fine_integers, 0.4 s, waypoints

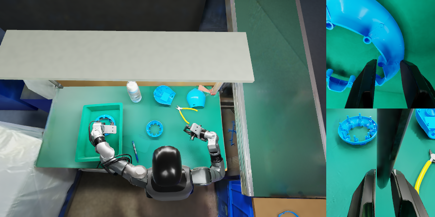R 261 -115 115, 40 77 -49, 88 -47 -1, 14. L 270 409 48, 2 17 -99, -100 -3 -3, 27. Camera 30 23 1143, 34 0 -94, -3 -100 -1
26128,-11460,11457,-20053,-11967,-11612,1419,26979,40927,4760,-21526,20923,1474,2687

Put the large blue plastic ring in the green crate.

26160,-11412,11472,-20021,-11968,-11652,0,27068,40992,3811,-21532,20914,1440,0
